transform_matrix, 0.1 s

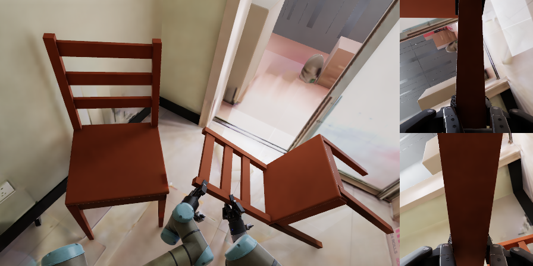R 539 -348 349, 95 24 22, 10 45 -89, 37. L 574 -201 421, 85 -50 -15, 8 42 -90, 37. Camera -10 8 1447, 66 -15 -74, -5 -99 16
right matrix: 0.309 0.096 0.946 0.539 -0.861 0.452 0.236 -0.348 -0.405 -0.887 0.222 0.349; gripper: 0.037
left matrix: -0.514 0.084 0.854 0.574 -0.756 0.425 -0.497 -0.201 -0.404 -0.901 -0.155 0.421; gripper: 0.037

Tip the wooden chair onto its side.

right matrix: 0.307 0.106 0.946 0.541 -0.864 0.447 0.231 -0.347 -0.399 -0.888 0.229 0.353; gripper: 0.000
left matrix: -0.513 0.080 0.855 0.575 -0.755 0.433 -0.493 -0.199 -0.409 -0.898 -0.162 0.419; gripper: 0.030
